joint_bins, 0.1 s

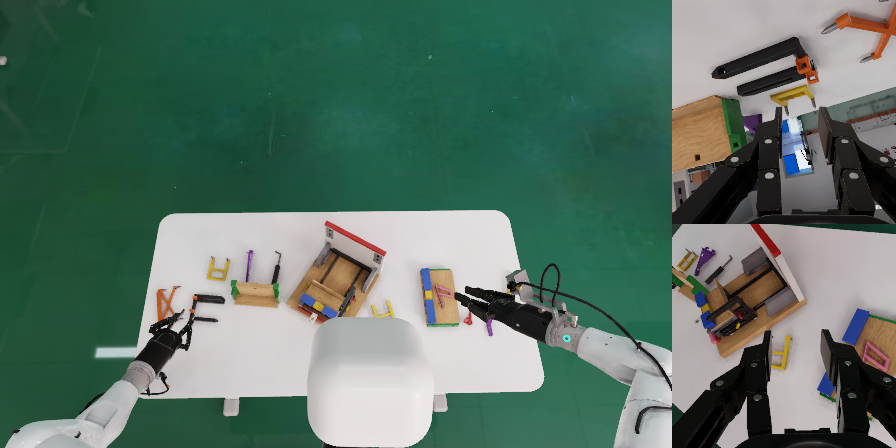R joints -87 21 102 42 -27 -73 18, 489 -318 276, 53 64 -56, 55 -76 -35, 38. L joints 106 -22 -55 -67 -84 42 -84, 461 439 73, 79 -16 -60, 35 91 22, 28. Camera 75 8 1393, 47 1 -88, 4 -100 1

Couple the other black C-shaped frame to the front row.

128 128 128 128 128 128 128 94 130 127 126 125 119 127 129 70
